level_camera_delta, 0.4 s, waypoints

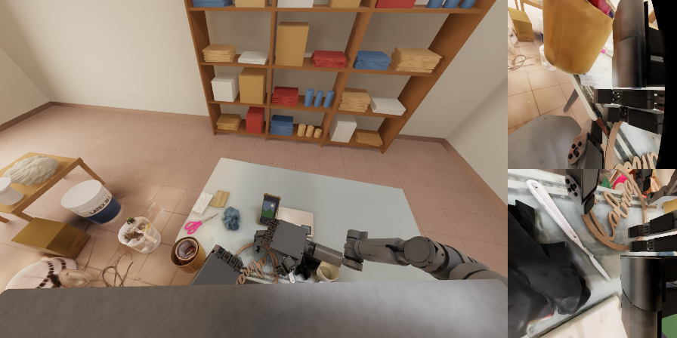R 73 787 216, -11 98 -15, 37 -10 -92, 90, tips -106 -30 155, -156 -123 150, -136 -146 145, -51 -80 43, -34 -101 43. L -131 801 171, -32 89 31, -9 -36 93, 13, tips -108 64 135, -106 83 126, -75 91 130, -47 84 41, -28 103 41. Base. Camera 808, -1 74 68, 100 1 0

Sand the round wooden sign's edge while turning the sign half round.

R503500501500501500498t500500500i500500501m500500500r500500500l500500500 L502500500500500500497t500500500i499501500m500500500r500500499l500500500 B500500500
